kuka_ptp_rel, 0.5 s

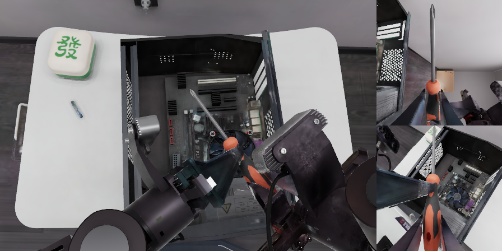R joints 49 60 63 -52 -1 12, 196 -92 305, 40 50 -77, 62 -77 -17, 23. L joints -63 75 39 25 -13 -82, 228 -54 306, 62 -76 -21, 2 -25 97, 20. Camera 158 5 706, 27 -2 -96, -1 -100 1

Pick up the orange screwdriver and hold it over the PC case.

R: PTP_REL {A1 0.20, A2 -0.13, A3 -0.07, A4 -0.12, A5 -0.10, A6 0.13}
R: GRIP(48.7)
L: PTP_REL {A1 -0.07, A2 0.08, A3 0.01, A4 0.00, A5 0.07, A6 -0.04}
L: GRIP(0.0)
